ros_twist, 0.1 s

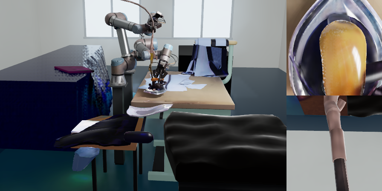R 343 -634 537, 6 -96 -26, 100 6 1, 12. L 374 -589 118, -27 -49 -83, 88 -47 -1, 26. Camera 528 -3149 701, -10 96 -27, 99 10 0

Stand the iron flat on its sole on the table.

right_twist: {linear: {x: 0.001, y: 0.001, z: -0.038}, angular: {x: 0.00, y: 0.00, z: 0.00}}
right_gripper: {position: 0.000}
left_twist: {linear: {x: -0.001, y: 0.000, z: -0.036}, angular: {x: 0.00, y: 0.00, z: 0.00}}
left_gripper: {position: 0.000}
